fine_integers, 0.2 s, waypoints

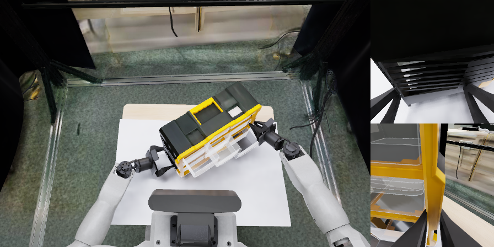R 574 -275 149, 72 64 -26, 66 -75 0, 17. L 438 109 55, 36 -87 -33, -93 -38 -2, 89. Camera 73 7 1280, 40 2 -91, 1 -100 -1
57416,-27450,14933,-20547,-7798,-15795,1706,43845,10929,5528,17740,-12122,12792,8932

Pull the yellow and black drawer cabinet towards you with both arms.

53843,-27304,14610,-20505,-7854,-15752,0,40397,11004,5431,17692,-12108,12739,8932
